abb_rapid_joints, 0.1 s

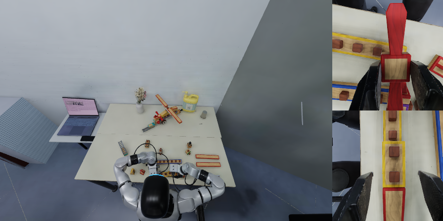R joints -51 -80 55 -42 46 44 37, 189 -93 75, 2 50 -87, 100 -2 1, 51. L joints -83 50 -81 -12 -6 -13 -82, 194 61 75, -26 -3 -97, -18 98 1, 31. Camera -57 -44 1066, 65 2 -76, 3 -100 -1
T_ROB_R: MoveAbsJ [-51.4,-80.1,55.0,-41.8,46.0,44.4,36.7], vmax, fine, tool0;
T_ROB_R: g_MoveTo 50.9;
T_ROB_L: MoveAbsJ [-83.4,50.0,-80.8,-11.8,-6.5,-13.4,-82.4], vmax, fine, tool0;
T_ROB_L: g_MoveTo 30.7;

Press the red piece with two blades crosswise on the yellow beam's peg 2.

T_ROB_R: g_MoveTo 51.8;
T_ROB_L: MoveAbsJ [-84.0,45.3,-81.5,-8.6,-5.4,-17.7,-82.7], vmax, fine, tool0;
T_ROB_L: g_MoveTo 0.0;
